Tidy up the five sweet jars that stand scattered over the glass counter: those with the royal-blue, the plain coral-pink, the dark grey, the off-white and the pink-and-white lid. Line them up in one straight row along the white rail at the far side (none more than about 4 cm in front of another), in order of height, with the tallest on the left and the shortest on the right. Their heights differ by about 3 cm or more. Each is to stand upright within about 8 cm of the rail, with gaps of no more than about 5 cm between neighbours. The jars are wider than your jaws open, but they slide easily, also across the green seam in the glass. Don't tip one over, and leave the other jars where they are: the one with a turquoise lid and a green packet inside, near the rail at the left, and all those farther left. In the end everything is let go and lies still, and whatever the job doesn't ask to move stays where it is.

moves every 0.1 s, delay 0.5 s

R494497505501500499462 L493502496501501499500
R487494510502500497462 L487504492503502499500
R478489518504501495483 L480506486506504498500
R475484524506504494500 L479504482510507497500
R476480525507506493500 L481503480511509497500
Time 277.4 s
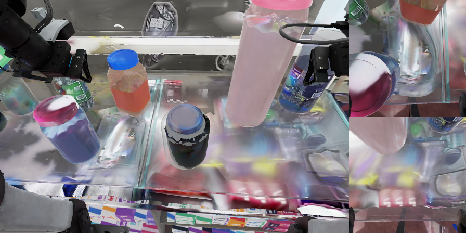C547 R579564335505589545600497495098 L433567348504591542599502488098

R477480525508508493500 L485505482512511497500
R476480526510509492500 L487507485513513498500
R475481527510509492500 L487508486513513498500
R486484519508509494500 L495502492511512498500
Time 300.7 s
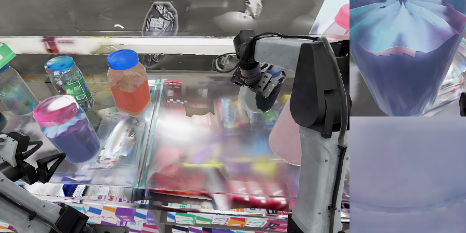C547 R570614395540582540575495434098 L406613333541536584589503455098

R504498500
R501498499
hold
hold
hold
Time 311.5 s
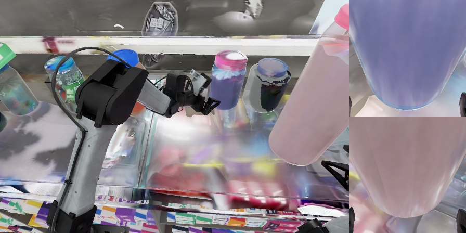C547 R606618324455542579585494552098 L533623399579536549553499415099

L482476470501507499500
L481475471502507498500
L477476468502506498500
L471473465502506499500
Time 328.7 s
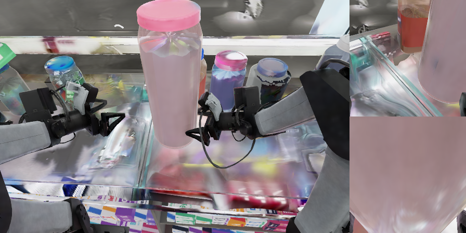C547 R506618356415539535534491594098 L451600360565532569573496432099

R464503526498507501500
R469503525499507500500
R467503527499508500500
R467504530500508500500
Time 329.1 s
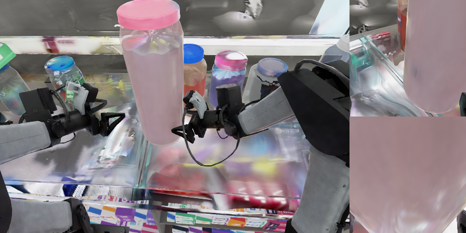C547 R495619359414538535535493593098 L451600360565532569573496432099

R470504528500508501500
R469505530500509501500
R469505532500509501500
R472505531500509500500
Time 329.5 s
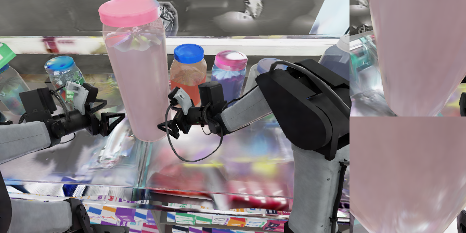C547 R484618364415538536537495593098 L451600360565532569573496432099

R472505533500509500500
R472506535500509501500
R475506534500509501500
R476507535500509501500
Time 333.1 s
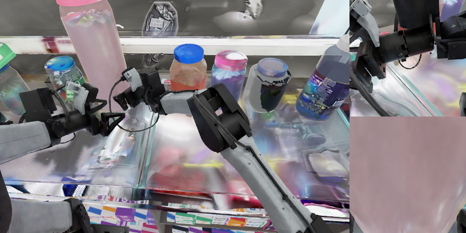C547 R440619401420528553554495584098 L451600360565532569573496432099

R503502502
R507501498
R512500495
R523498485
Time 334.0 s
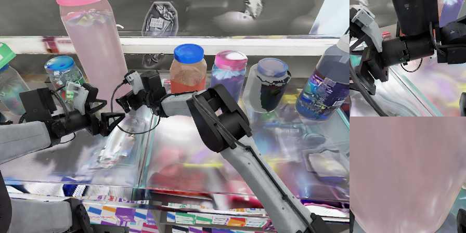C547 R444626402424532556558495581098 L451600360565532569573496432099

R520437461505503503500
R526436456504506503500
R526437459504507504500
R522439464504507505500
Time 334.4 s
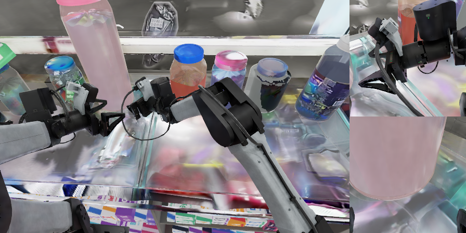C547 R454628397428536560562495578098 L451600360565532569573496432099

R519447465504505505500
R508461471503501504500
R510465471502501504500
R514466468501502504500
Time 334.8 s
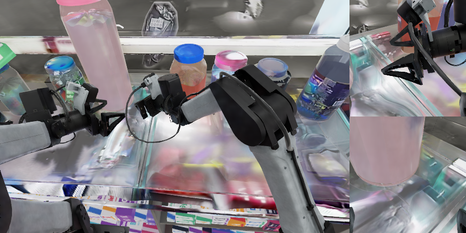C547 R466617389436537568570492571098 L451600360565532569573496432099

R520462465502503504500
R510461472503500505500
R512464475503500505500
R518470474502501504500
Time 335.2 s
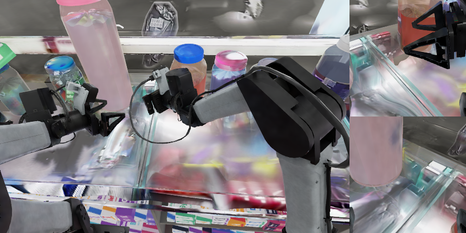C547 R476606384445535576578490561098 L451600360565532569573496432099

R526470472501503503500
R517470478502501504500
R521469483503502505500
R527475483502503505500
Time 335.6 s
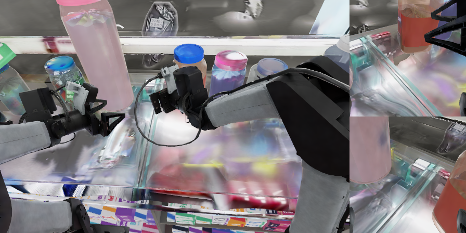C547 R485600379452535581584489554098 L451600360565532569573496432099

R534476482502504504500
R522476485503501505500
R521476486503501504500
R525479485501502504500
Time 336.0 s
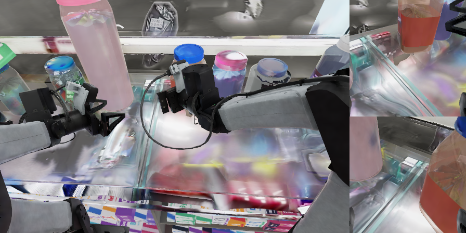C547 R493595374459535584587488547098 L451600360565532569573496432099

R533478485502504504500
R521478487503501505500
R521480488503500504500
R525484488501501504500
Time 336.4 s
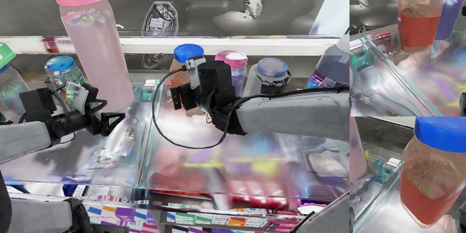C547 R505591373467534588591488539098 L451600360565532569573496432099

R532482488502503504500
R518481488503499504500
R518483488503499504500
R522486489502500503500
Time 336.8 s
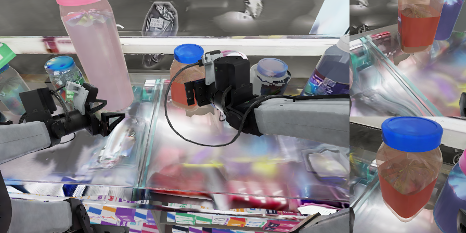C547 R516587373476533591595488529098 L451600360565532569573496432099

R529484489502501503500
R516484489503498504500
R515485489503498504500
R518487490502498503500
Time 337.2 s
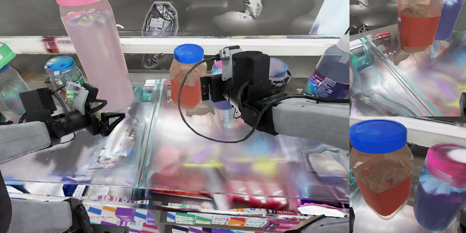C547 R528584373485533593597488520098 L451600360565532569573496432099

R526486490502500503500
R512486490503496503500
R510484491504496503500
R514484492503496503500
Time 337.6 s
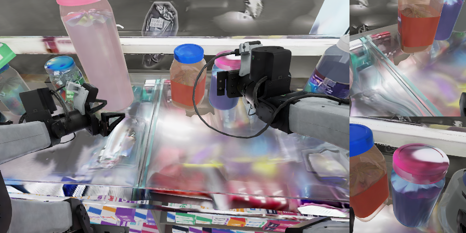C547 R541581373495532594599488509098 L451600360565532569573496432099

R523482492503499503500
R510480493505496502500
R509475495506495502500
R514473496506496502500
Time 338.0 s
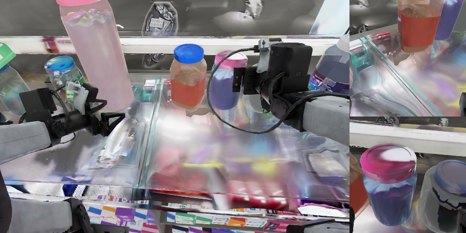C547 R554579373504533594599489499098 L451600360565532569573496432099

R522470497507498502500
R509470498508495501500
R508471499507495501500
R513472499506496501500
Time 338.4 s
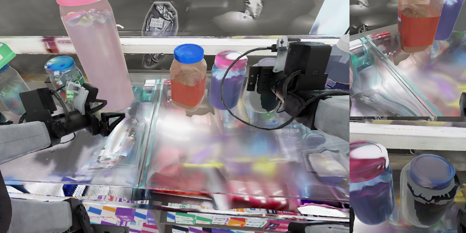C547 R566580372513535593599489490098 L451600360565532569573496432099

R521470500507498501500
R509475501506495501500
R508479502505495501500
R513479502505495500500
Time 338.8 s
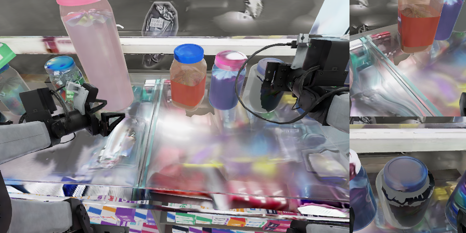C547 R577578372521535591598490481098 L451600360565532569573496432099

R522476502505497500500
R509478502505495500500
R508478504505495500500
R513478504505495500500
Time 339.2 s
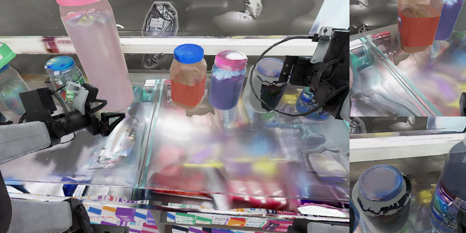C547 R589574372529533590596491473098 L451600360565532569573496432099

R523477504505498500500
R510479504505495500500
R507479505505494500500
R507479506505494500500
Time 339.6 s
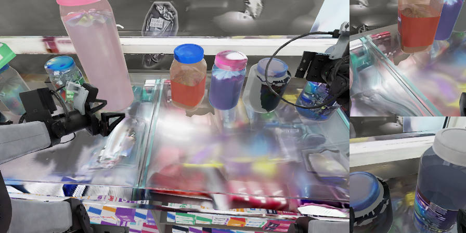C547 R601572371536532588593491465098 L451600360565532569573496432099

R510479506505495499500
R506481506504494499500
R501481506504494499500
R494481506505492499500
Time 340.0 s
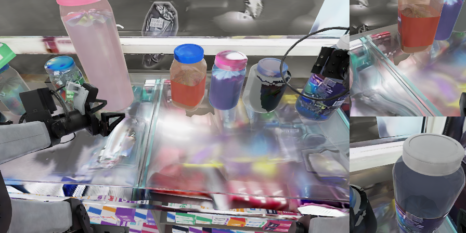C547 R613570371543532584590492458098 L451600360565532569573496432099

R492481506505492499500
R492481506505492499500
R493480507505492499500
R492480507505492499500
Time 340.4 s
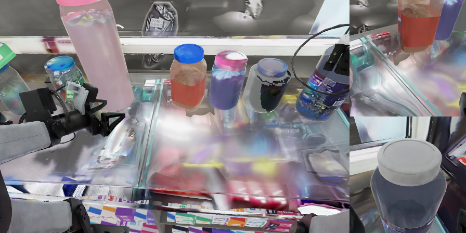C547 R621569372547532582588492452098 L451600360565532569573496432099

R492481506505492499500
R492482506505492499500
R491482506505491499500
R488481507505491499500
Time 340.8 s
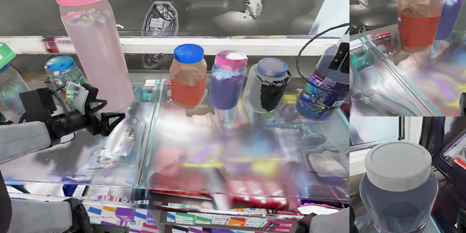C547 R625569372549532581586492450098 L451600360565532569573496432099

R485481507505490499500
R483480507505490499500
R483481507505490499500
R483482507505490499500
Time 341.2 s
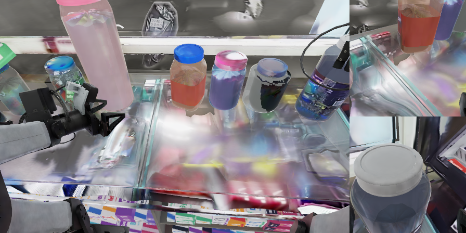C547 R628569372551532580585492449098 L451600360565532569573496432099

R483482507505490499500
R485484506504491499500
R487485504504493499500
R489487502503495499500
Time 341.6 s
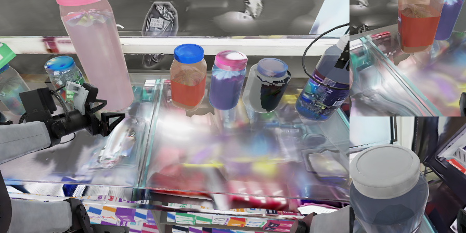C547 R629568372551532580585492448098 L451600360565532569573496432099

R492490501502497499500
R495494501
R498498500
hold
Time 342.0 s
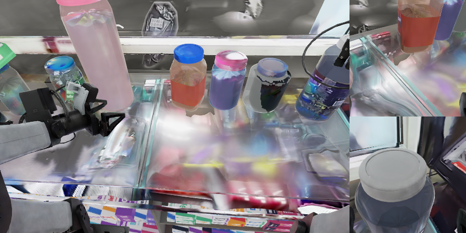C547 R627567373547531583588493452098 L451600360565532569573496432099

hold
R501503505
R502505509
R506510519
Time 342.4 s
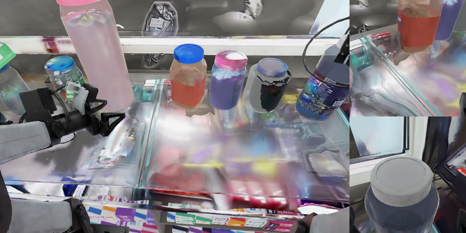C547 R625564373545528585589494455098 L451600360565532569573496432099

R510517528
R513524531497501502500
R514524529497501502500
R512516519
R512512517
R511511516
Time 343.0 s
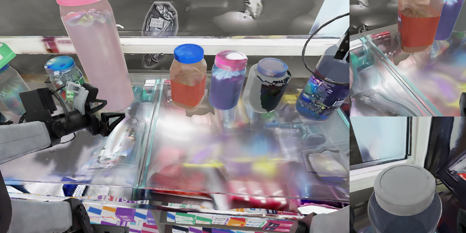C547 R625562376544526586590493456098 L451600360565532569573496432099

R511513517
R510516514498502501500
R510515512498502501500
R509513512498503501500
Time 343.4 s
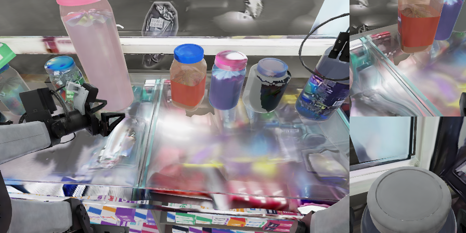C547 R628566384543527586590494457098 L451600360565532569573496432099

R509513512498502501500
R507514509498502501500
R507515508497502502500
R507515509497502502500
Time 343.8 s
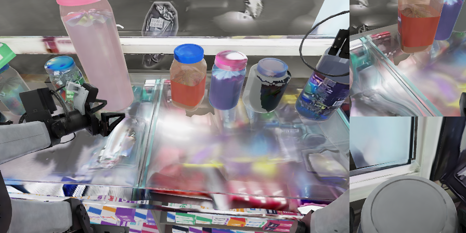C547 R630566388543527586590494457098 L451600360565532569573496432099

R506515508498502502500
R505517505497502502500
R505518504497502502500
R504517504497502502500
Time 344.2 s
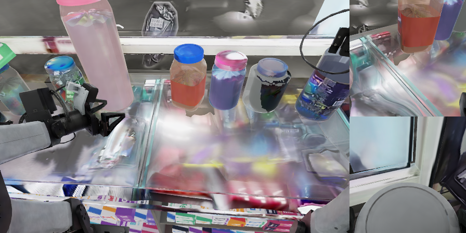C547 R632566391543526586590493457098 L451600360565532569573496432099

R504517504497502502500
R504517503497502502500
R504514503497502502500
R502508501
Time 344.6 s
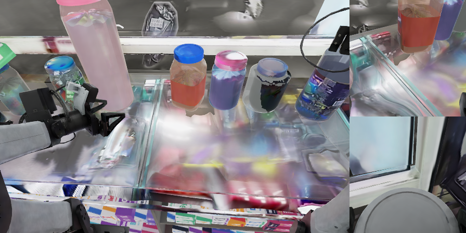C547 R632565392543525587590493457098 L451600360565532569573496432099

R502503500
hold
hold
hold
hold
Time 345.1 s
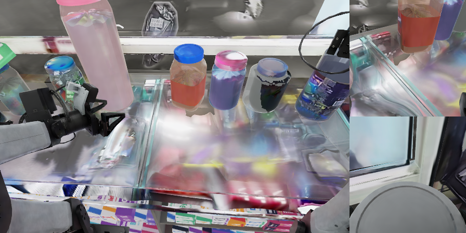C547 R633569393543528586590493457098 L451600360565532569573496432099

hold
R500501500501500500480
R500501500501500500480
R500501500500500500485
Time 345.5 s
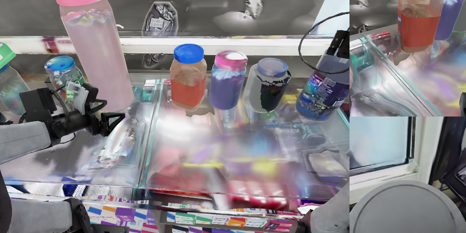C547 R633569393544529585590493456098 L451600360565532569573496432099

R499501500500499500485
R499501500500499500485
R499499500
R500497500
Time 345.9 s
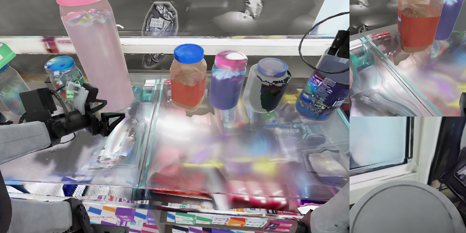C547 R633569393545529585589493455094 L451600360565532569573496432099

R496494496
R491491491
R482489482
R472488473
R463488467501498500490
R460488466
R464488470502497500490
R463488471502497500490
R462487470502496499490
R464487471503496499490
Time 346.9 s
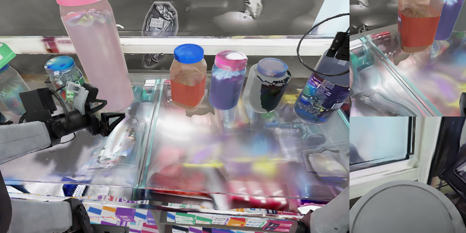C547 R629569389545530584589493455094 L451600360565532569573496432099

R462487473503496499490
R459487475503495499490
R461487477503495499490
R458486480503494499490
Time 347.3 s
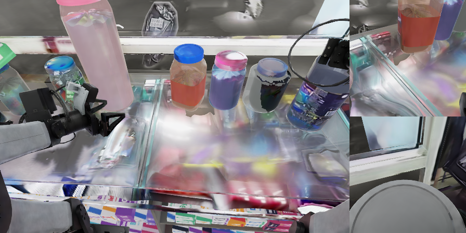C547 R619569380542531585590493458094 L451600360565532569573496432099

R457486482504494499490
R459486484504494499490
R458486486504493499490
R457486488504493499490
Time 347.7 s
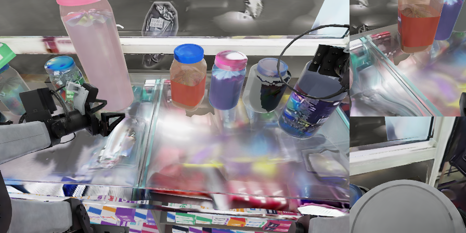C547 R607569372539532587592493461094 L451600360565532569573496432099

R460486489505494499490
R458486491505493500490
R458487491505493500490
R462486491505494500490
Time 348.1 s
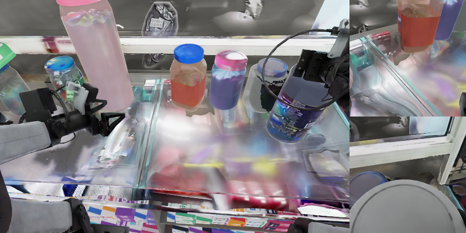C547 R594569368533532589594493468094 L451600360565532569573496432099

R461486492505494500490
R460486493505493500490
R463486493504494500490
R462487493504494501490
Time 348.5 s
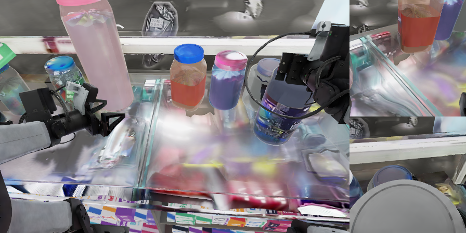C547 R580569367526532591597492476094 L451600360565532569573496432099

R460486494505493501490
R463486496505493501490
R462487497504493502490
R461487499504493502490
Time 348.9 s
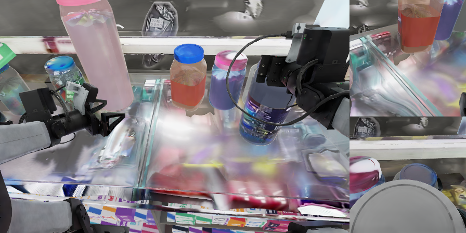C547 R566569367518532593598491484094 L451600360565532569573496432099

R463486500504493502490
R459487501504492502490
R456487502503491502490
R458487501503491502490
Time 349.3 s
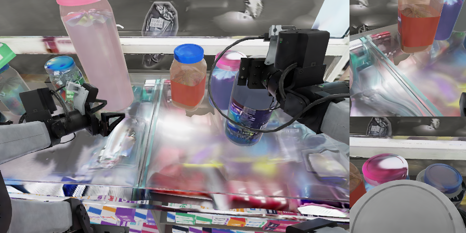C547 R553569366510531594599491493094 L451600360565532569573496432099

R457487501503490503490
R456487501503490503490
R457487502503490503490
R455487502503490504490
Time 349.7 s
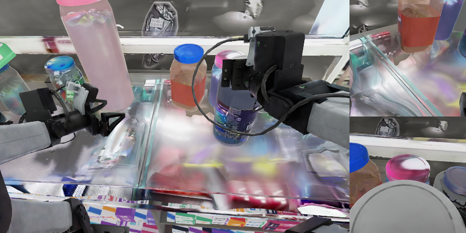C547 R541569366504531595600490499094 L451600360565532569573496432099

R453488502502490504490
R456488502502490504490
R454488503502490504490
R453488503502489504490
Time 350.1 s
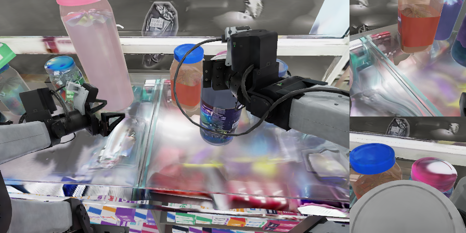C547 R528569367496530595599489508094 L451600360565532569573496432099

R455488503502489504490
R453488504502489504490
R451488506501489503490
R453488506501489503490
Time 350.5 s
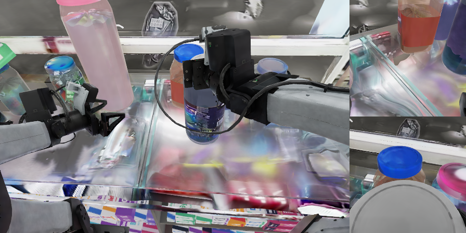C547 R515569368488530595598490516094 L451600360565532569573496432099

R454488508501488503490
R454488510501488503490
R457489511502489503490
R457489514502489503490
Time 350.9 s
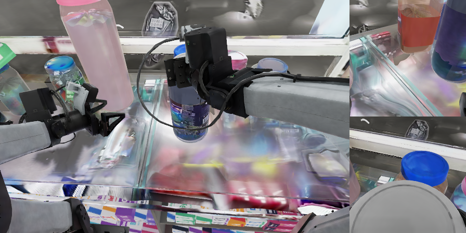C547 R502569371481530594597490523094 L451600360565532569573496432099

R457489517501489503490
R460489517501489503490
R463490520501489502490
R465490524501490502490
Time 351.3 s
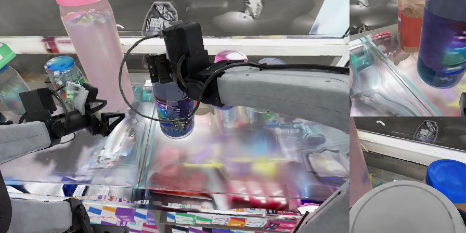C547 R490569376475530592595490529094 L451600360565532569573496432099

R469490525501490502490
R474491529501491502490
R480491533501492501490
R487491530501494501490
